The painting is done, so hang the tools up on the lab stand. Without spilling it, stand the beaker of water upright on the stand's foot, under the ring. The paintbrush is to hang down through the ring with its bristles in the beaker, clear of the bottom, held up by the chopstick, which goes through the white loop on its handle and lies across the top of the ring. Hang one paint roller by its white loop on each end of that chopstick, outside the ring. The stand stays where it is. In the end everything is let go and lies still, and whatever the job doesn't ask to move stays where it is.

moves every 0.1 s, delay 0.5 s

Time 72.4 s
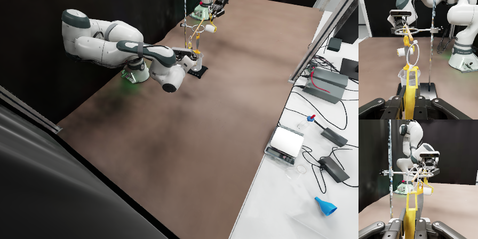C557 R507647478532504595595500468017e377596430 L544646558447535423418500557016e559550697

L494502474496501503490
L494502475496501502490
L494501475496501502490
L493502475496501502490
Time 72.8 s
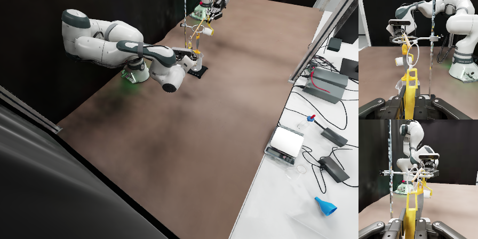C557 R507647478532504595595500468017e377596430 L540645551445526421418500557016e559551691

L492502474496501502490
L493503476497501502490e505510477
L494504478e505509479
L498503480
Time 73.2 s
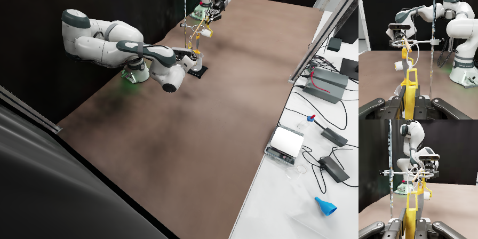C557 R507647478532504595595500468017e377596430 L538645548444522420418500557016e558553687

L502502481
L503502482
L502502483
L502503485
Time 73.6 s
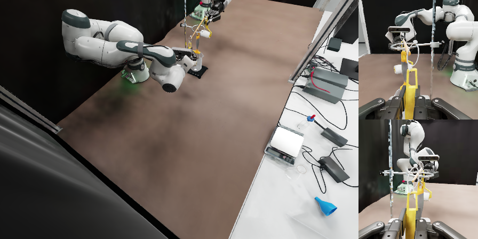C557 R507647478532504595595500468017e377596430 L536645546443519420418500558016e558553685

L501503489
L500502494
L499499498
L499498501
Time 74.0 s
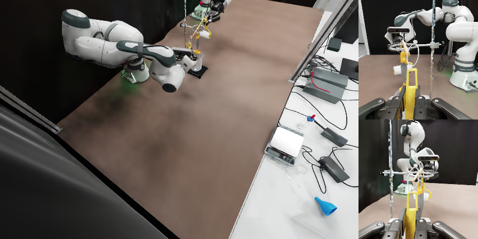C557 R507647478532504595595500468017e377596430 L535645545443519420418500558016e559554683

L500496503
L500497504
L500497504
L500497504
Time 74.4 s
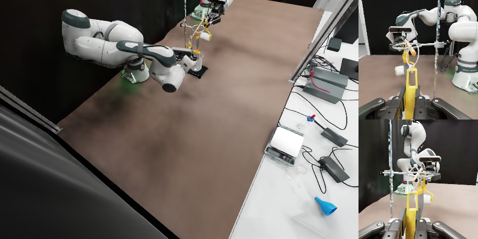C557 R507647478532504595595500468017e377596430 L536647541443518420418500558016e560556680

L500497504
L500497504
L500497504
L500498504
L500499504
L500500504
L500501504
L500501503
hold
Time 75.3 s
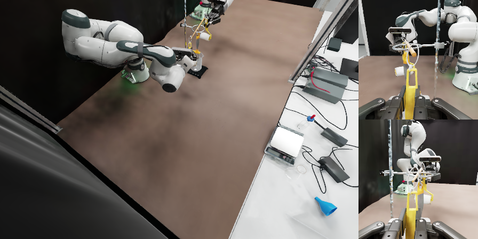C557 R507647478532504595595500468017e377596430 L536646540443518420419500558016e560556680

hold
hold
hold
R501503503 L500501496
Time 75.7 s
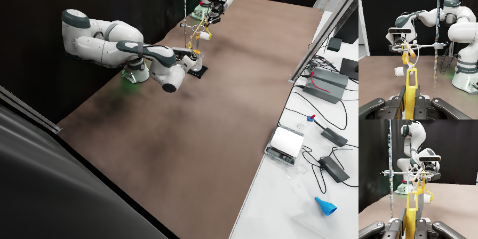C557 R507647478532504595595500468017e377596430 L536646541443518420419500558016e560556680

R502506505 L499502493
R503506508 L497503490
R504507511 L495504487
R505507510 L495504487
R506507510 L494505485
R508507511 L493506483
R508507510 L494507483
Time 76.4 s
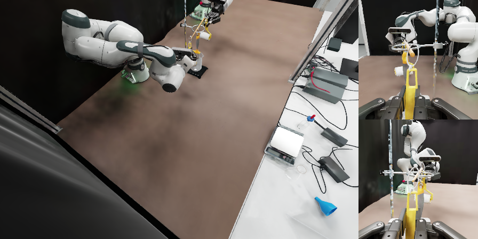C557 R507647478531504595595500469017e377596430 L535646542443518420419500558016e560555681

R508506511 L493508481
R508506511 L492510480
R508505510 L492511480
R508504508 L493511481
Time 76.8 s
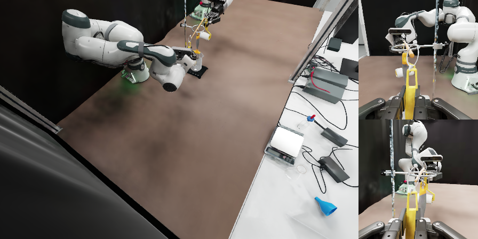C557 R506648480530504595595501470017e377596429 L535645541443518420419500558016e560555681

R508503505 L494511483
R508503504 L496510484
R507502503 L496509485
R506501503 L496509486
